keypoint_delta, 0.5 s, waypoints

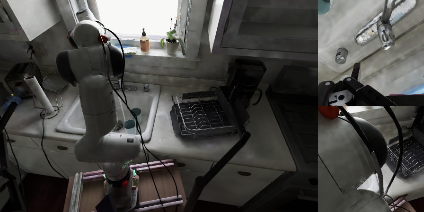R -325 616 1022, 20 96 21, -68 -2 73, 88. Camera 1094, 0 72 70, 100 0 0

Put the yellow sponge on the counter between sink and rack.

R551441604498500488555479534
